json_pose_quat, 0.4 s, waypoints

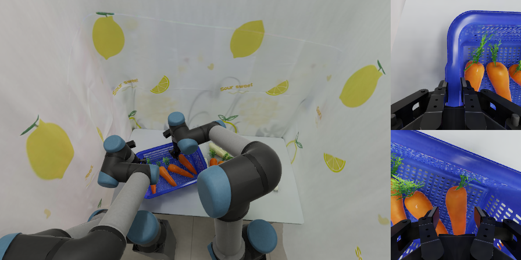R 393 121 81, -9 -7 -99, 69 -72 -1, 53. L 278 331 100, 5 -12 -99, 40 -91 14, 17. Camera -132 32 1089, 57 2 -82, 7 -100 2
{"right": {"position": [0.393, 0.121, 0.081], "rotation": [0.014, 0.926, 0.372, -0.055], "gripper": 0.053}, "left": {"position": [0.278, 0.331, 0.100], "rotation": [0.066, 0.977, 0.204, 0.013], "gripper": 0.017}}

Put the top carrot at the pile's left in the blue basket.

{"right": {"position": [0.393, 0.121, 0.095], "rotation": [0.016, 0.927, 0.371, -0.056]}, "left": {"position": [0.278, 0.331, 0.101], "rotation": [0.069, 0.976, 0.208, 0.015], "gripper": 0.048}}
